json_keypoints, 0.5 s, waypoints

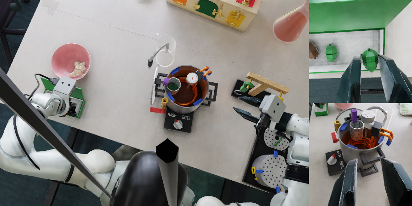R 306 -137 211, 13 90 -42, 99 -14 0, 26. L 138 341 56, 21 1 -98, 5 -100 0, 19. Camera 87 24 936, 18 7 -98, 38 -92 0
{"right": {"points": [290.7, -244.7, 260.7, 283.6, -133.5, 210.7, 328.8, -140.0, 210.7]}, "left": {"points": [113.4, 340.3, 173.7, 139.1, 321.2, 56.4, 137.3, 360.6, 56.2]}}

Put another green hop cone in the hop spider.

{"right": {"points": [290.8, -244.5, 260.5, 283.5, -133.2, 210.6, 328.9, -139.7, 210.6]}, "left": {"points": [177.2, 269.4, 215.0, 205.6, 211.3, 113.0, 218.4, 235.5, 106.6]}}
